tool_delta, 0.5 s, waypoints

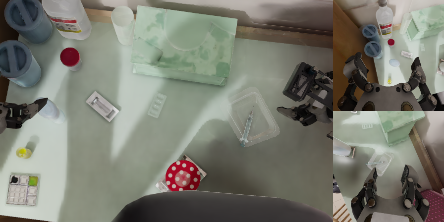R 266 881 205, -59 73 34, 50 0 86, 70. L -301 805 207, 29 58 76, 93 3 -38, 121. Camera 1040, 0 98 19, 100 0 0

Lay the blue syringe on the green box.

R490489518526491466481
